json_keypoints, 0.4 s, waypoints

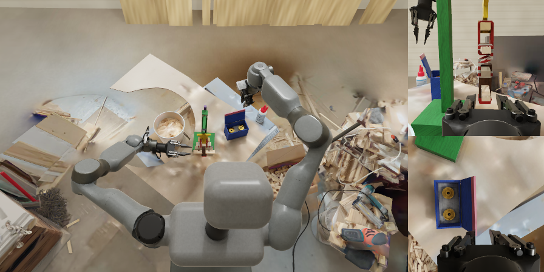R 662 -170 194, 18 7 -98, 94 29 19, 27. L 437 118 97, -4 -99 -13, -100 5 0, 38. Camera -119 35 1295, 47 0 -88, 0 -100 -1
{"right": {"points": [641.0, -178.2, 311.6, 640.2, -177.1, 189.3, 684.1, -163.4, 198.1]}, "left": {"points": [442.8, 236.7, 112.3, 408.4, 119.1, 96.8, 466.6, 116.4, 97.1]}}

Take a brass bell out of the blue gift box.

{"right": {"points": [604.2, -185.5, 264.0, 586.5, -191.7, 142.3, 638.9, -175.2, 146.3]}, "left": {"points": [442.7, 236.7, 112.3, 407.9, 119.1, 97.0, 466.9, 116.5, 97.3]}}
